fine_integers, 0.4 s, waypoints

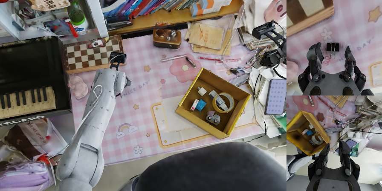R 460 -461 242, 24 7 -97, 26 -97 0, 29. L 573 77 20, 32 -13 -94, -36 -93 1, 70. Camera 191 51 1032, 28 -6 -96, -20 -98 0
45983,-46085,24178,-30529,-4028,-3917,2934,57275,7719,2022,29717,-5555,5264,6991

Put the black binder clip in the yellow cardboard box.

45987,-46074,24179,-30523,-4051,-3921,2948,57249,7742,1268,29773,-5560,5226,1585
